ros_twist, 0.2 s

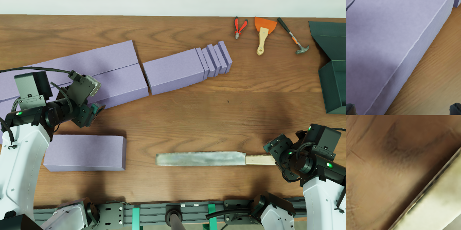R 168 -318 80, 32 -2 -95, -78 -57 -25, 78. L 325 235 145, 53 -38 -76, -63 -77 -5, 58. Camera 64 30 785, 32 -4 -95, -3 -100 4

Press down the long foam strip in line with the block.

right_twist: {linear: {x: -0.033, y: 0.005, z: -0.010}, angular: {x: 0.44, y: 0.42, z: -0.35}}
right_gripper: {position: 0.077}
left_twist: {linear: {x: 0.044, y: -0.002, z: -0.026}, angular: {x: 0.27, y: 0.32, z: -0.38}}
left_gripper: {position: 0.054}
